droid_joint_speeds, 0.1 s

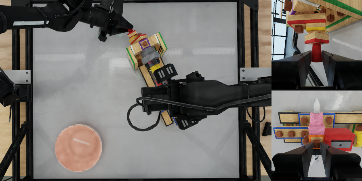R joints 4 104 87 -73 -1 158, -21 -116 142, -2 0 -100, 91 42 -1, 13. L joints 43 119 61 19 44 -77, 227 19 88, -15 -89 -43, -20 45 -87, 18. Camera -5 -6 716, 1 1 -100, -1 -100 -1

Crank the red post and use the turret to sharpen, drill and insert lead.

[0.00, 0.00, 0.00, 0.00, 0.00, 0.00, 1.00, -0.04, 0.20, 0.26, -0.04, -0.03, -0.03, 1.00]
